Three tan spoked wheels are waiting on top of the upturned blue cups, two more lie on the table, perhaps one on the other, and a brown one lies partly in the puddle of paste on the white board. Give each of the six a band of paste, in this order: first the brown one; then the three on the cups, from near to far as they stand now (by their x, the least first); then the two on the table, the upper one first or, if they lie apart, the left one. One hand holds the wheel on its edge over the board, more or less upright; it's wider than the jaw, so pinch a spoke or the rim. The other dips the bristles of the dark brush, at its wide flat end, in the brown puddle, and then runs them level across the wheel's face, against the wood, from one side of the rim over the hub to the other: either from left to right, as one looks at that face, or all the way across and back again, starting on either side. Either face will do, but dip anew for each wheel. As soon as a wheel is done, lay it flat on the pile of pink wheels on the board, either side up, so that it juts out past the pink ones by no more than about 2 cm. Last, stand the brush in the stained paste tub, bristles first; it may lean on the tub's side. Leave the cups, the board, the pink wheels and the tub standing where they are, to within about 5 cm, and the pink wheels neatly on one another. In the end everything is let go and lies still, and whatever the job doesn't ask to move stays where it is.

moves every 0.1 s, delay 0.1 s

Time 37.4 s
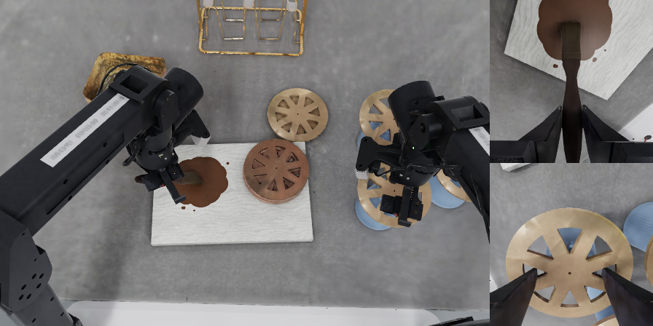C568 R563686315500600497528503596065 L459687320487599492550499413020

R501500500500500500488
R500500500500500500488
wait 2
R501489500
R501479500 L497499500
R496479500500500502490 L496498500
R492485499499500504490 L496498500
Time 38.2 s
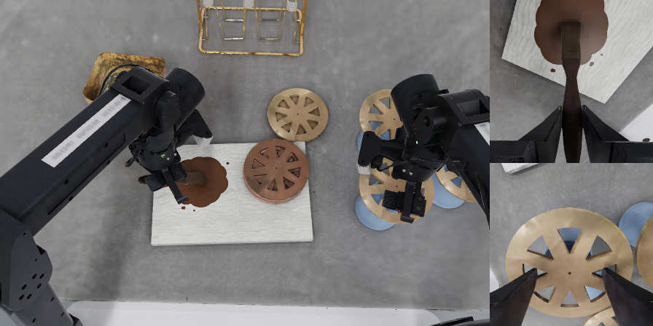C568 R563681316499600497529503596065 L460687320490599492550498413020

R481489500499501511490 L496493502500500500490
R472490502499502517490 L496488503501501499490
R465491503499503521490 L498486507502504494490
R462492504499504522490 L499486510503507489490
R460493506499504523490 L500489514504509484490
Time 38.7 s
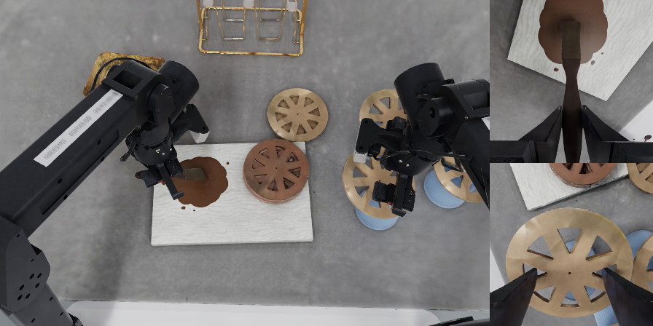C568 R551677317475597497530511595065 L459683322496600492546495411020

R460494506499503524490 L501493517505511482490
R460495506499503524490 L501495518505512481490
R460497506499503523490 L502495517505512481490
R460497506500503523490 L502495516506512481490
R460497506500503524490 L503494516506512481490
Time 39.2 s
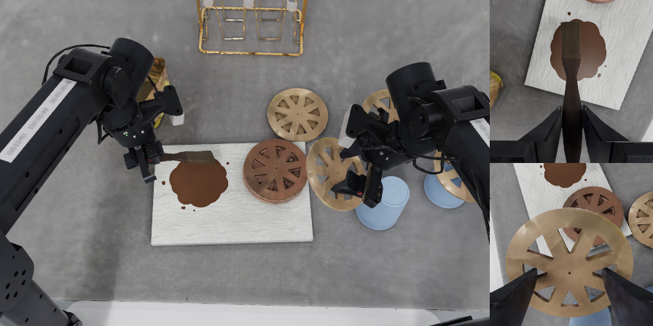C568 R534677320442581499529522593065 L459682330524597497530489405020

R460495507500503524490 L503494517506513481490
R460493508500503524490 L503494517505513481490
R460493508500503524490 L503494517505512480490
R460494508500503524490 L503494516506512480490
R461494508500503524490 L503494516506512480490
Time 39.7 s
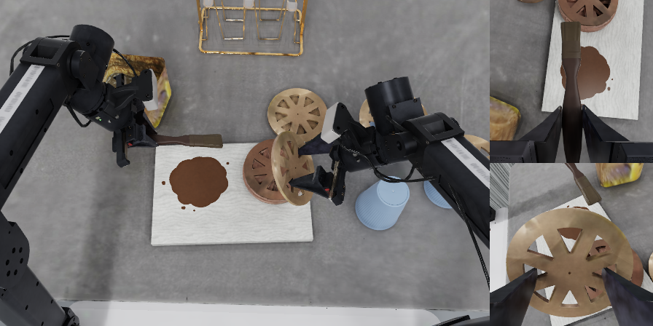C568 R517677322417556502524532591065 L459681338551586496510489401020

R465493508500503522490 L503493514505511482490
R475492507501502516490 L503494509504508487490
R480492506501502514490 L504494505503506490490
R482493505501502512490 L505494505502505491490
R483494504500501511490 L505495505501505491490
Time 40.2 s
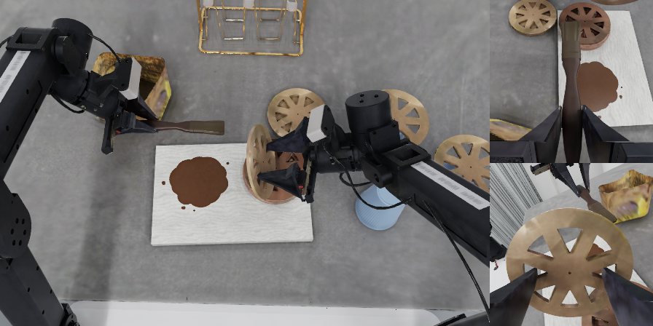C568 R505677325406534506520538590065 L460680343566575494496495400020

R485494503501501509490 L504495504501504492490
R488495502501501508490 L504495502501503494490
R492496502501501505490 L503496501500502495490
R493496503501501505490 L504496500500501496490
R492497502501501505490 L506496500500501496490
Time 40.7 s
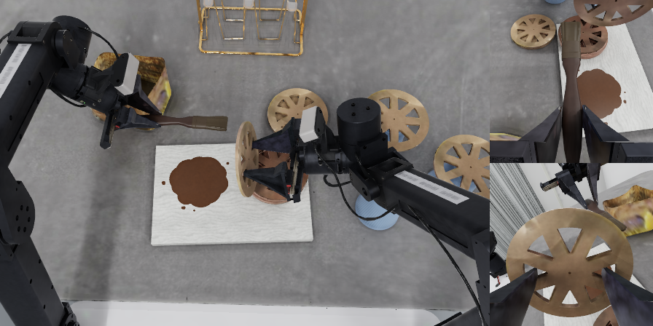C568 R500676326403524508517540590065 L461679345571570492492497400020

R491498502501500506490 L507496501500501496490
R492497502501501505490 L507496501500501496490
R495497501501501503490 L506496501500501497490
R497497501 L504497500
R499499502 L503497500
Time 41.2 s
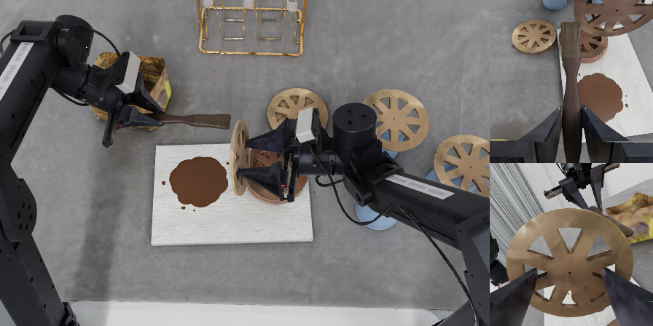C568 R498676326402518508515541590065 L462679346572569491491497400020

R499499502 L502497499
R499499502 L502497499
L502498499
L502498499
hold
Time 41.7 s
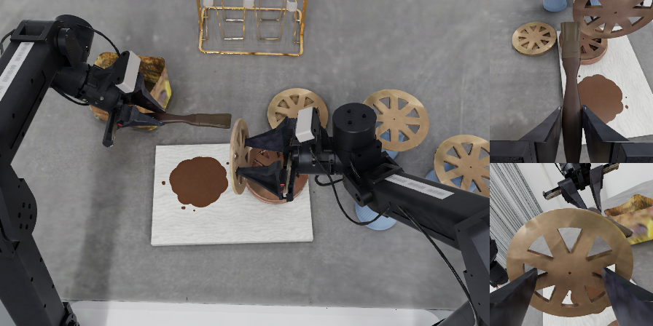C568 R498676326402518509515540590065 L463678345573568491490497400020

hold
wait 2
L509497501500502501490
L519495503500504501490
L517497501499503501490
L509500499
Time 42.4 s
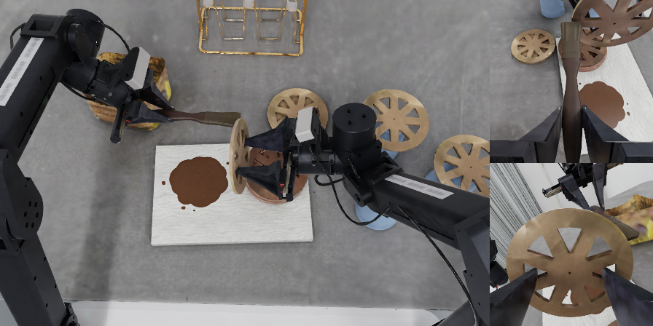C568 R498676326402518509516540590065 L468677346573568489486498401020

L503501492
L502501486
L501500476
L500498470
L500497467
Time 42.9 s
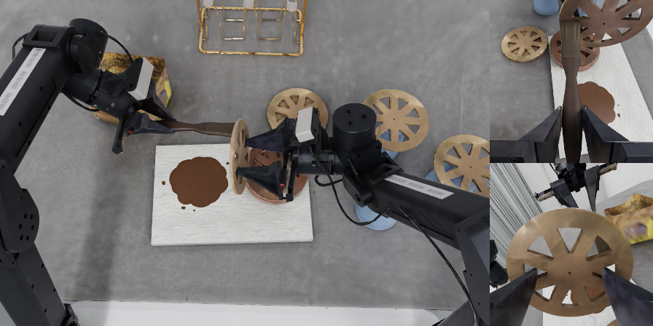C568 R498676326402518508515540590065 L467678338571569488488496401020

L500498467
L500498466
L500498466
L500497467
L500498467
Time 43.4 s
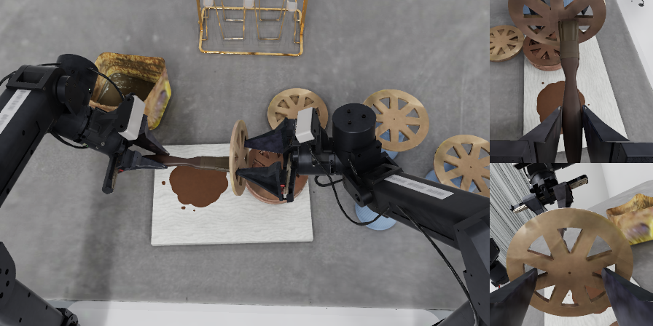C568 R497676326402518508514540590065 L465677322571569488488496401020

L500498467
L500498467
L500498472
L499498477
R502502500500499497490 L493498487
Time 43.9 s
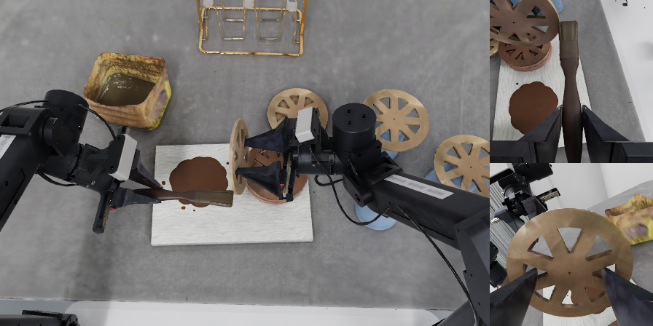C568 R498676327402518510517540590065 L464677308572568488487496401020

R503504498500497494490 L486499496501500501490
R505509499500496487490 L484501503500497505490
R508512500500495482490 L484502505500495509490
R510516499500495478490 L487503507499493513490
R512518498499495477490 L492503508498491516490
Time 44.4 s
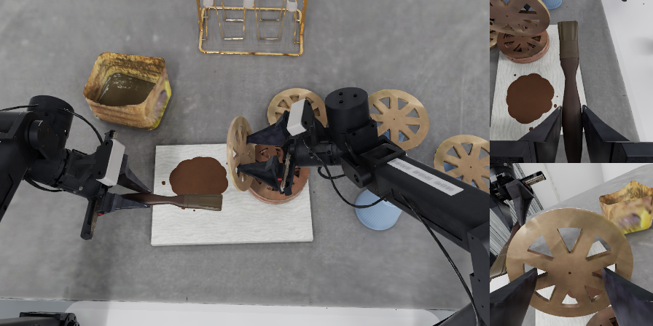C568 R499678329408538506520535591065 L458677308567573491492495400020

R512518497499495477490 L495503509497489517490
R512519497499495477490 L495503510498488517490
R511518496499494477490 L495503510498488517490
R511517497499494477490 L495502511498488517490
R511517497499495478490 L494502511499488517490
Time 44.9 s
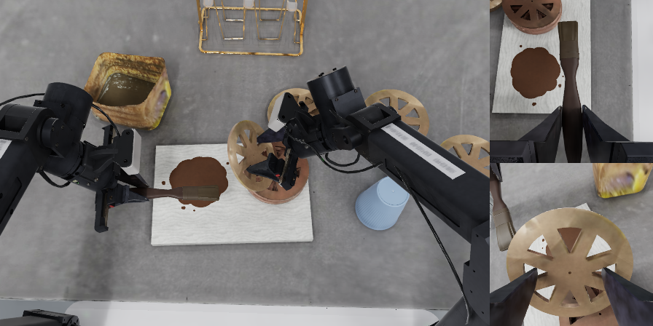C568 R504684330428569501525525593065 L458678312548588496509490401020

R512517496498495478490 L494503511499488517490
R512516497498495477490 L494502511499488517490
R512515497498495477490 L494502511498488518490
R512515497498495477490 L493501510498488518490
R513514497498496478490 L493502510499488517490
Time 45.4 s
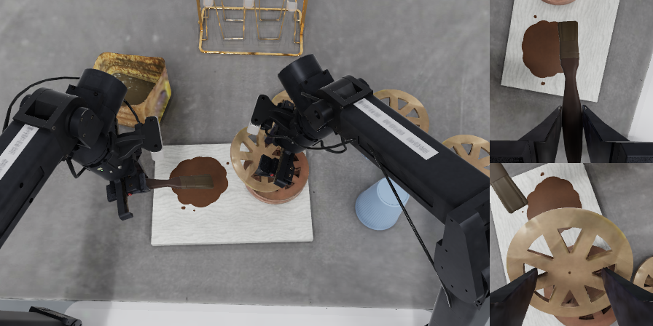C568 R508690332457590498526515595065 L457679316524597498526491404020

R513514497498496478490 L493501510499488517490
R513514497498496477490 L494501510499489517490
R513514497498496477490 L494501508500491514490
R513513497498496478490 L494500506500493510490
R512510496498497483490 L495499504501495506490
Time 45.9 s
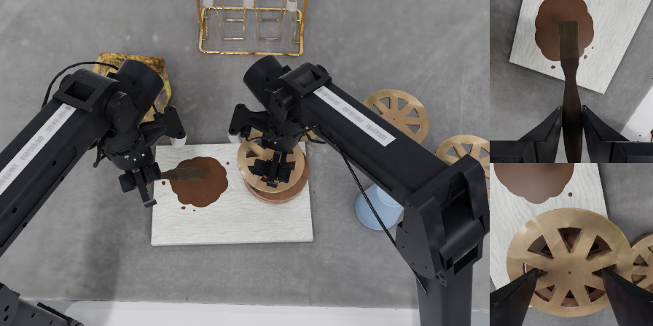C568 R512696334492600497523505597065 L456679319504600497540495409020

R510508495498498487490 L496499503502498504490
R505508494497499493490 L496499503502499502490
R502510494497500497490 L496499504
R501508494497500499490 L497499504
R501508495497501499490 L498499503
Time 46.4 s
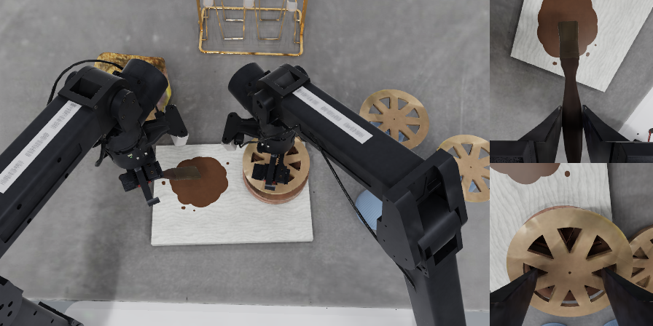C568 R514699334502600497521502598065 L456679319501600497542497409020

R502510495497501499490 L498500502
R502509494497501499490
R502508494497500499490
R501509494497500500490
R501509494497500500490
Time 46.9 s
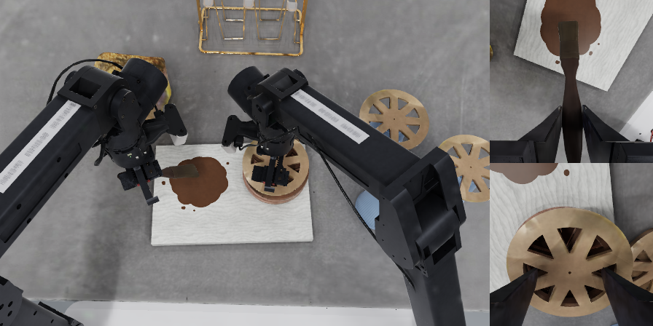C568 R514701334502600498521502598065 L455679319501600498542498409020

R501507494497501500490
R501505494496501499490
R502504494496500499490
R502503494497500499490
R502502494497500500490
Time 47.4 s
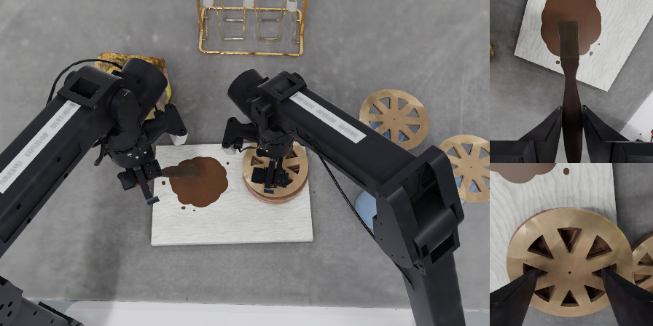C568 R514703334503600497521502598065 L455679319501600498542498409020

R502502494497500500490
R501501494497500500490
R501501494
R502501496
R501501497
R501501498
